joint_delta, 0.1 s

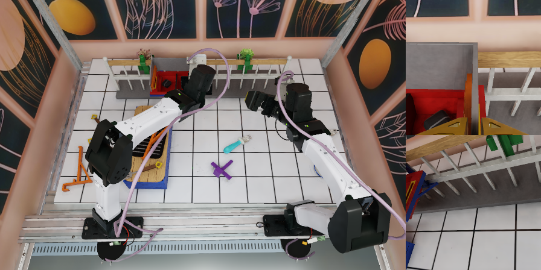R joints 11 67 51 -13 -11 23, 366 -203 231, 81 35 -48, 13 -89 -43, 93. L joints -42 112 92 -10 -36 -19, 477 13 224, 91 -3 -41, -3 -100 0, 4. Camera -164 1 945, 48 0 -88, -1 -100 0

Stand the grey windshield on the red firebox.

L503516500549489506496
